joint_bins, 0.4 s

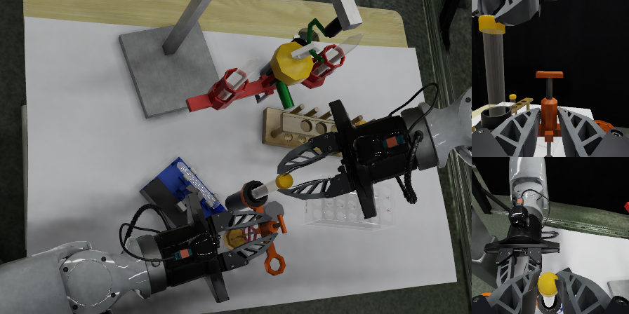R joints -22 -11 -2 -114 41 -2 57, 277 -139 275, -14 75 -65, 98 19 0, 20. L joints 66 -55 1 -89 -27 -36 -4, 225 -143 184, 20 -98 6, -98 -20 0, 16. Camera 149 203 924, 22 -38 -90, -10 -93 37

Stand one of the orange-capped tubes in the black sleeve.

121 121 123 136 122 120 120 0 128 128 128 128 128 128 128 0
